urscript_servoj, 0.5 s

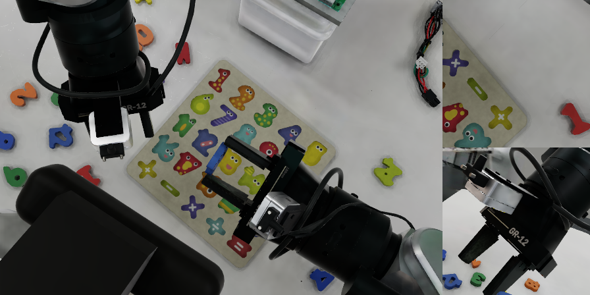R joints -34 -54 53 -101 20 -42 -57, 233 3 190, -1 100 0, 94 1 35, 40. L joints -67 69 -69 -109 -75 -66 1, 209 144 126, -43 -36 -83, -68 74 3, 54. Camera 148 -45 826, 15 10 -98, 54 -84 0
servoj([-0.5898, -0.9348, 0.9280, -1.7610, 0.3539, -0.7375, -0.9967]) # right
rq_move(137) # right
servoj([-1.1699, 1.2048, -1.2027, -1.8975, -1.3027, -1.1592, 0.0115]) # left
rq_move(94) # left

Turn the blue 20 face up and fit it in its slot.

rq_move(169) # right
servoj([-0.7628, 1.0922, -0.9087, -1.7832, -0.8674, -1.0937, -0.1310]) # left
rq_move(96) # left
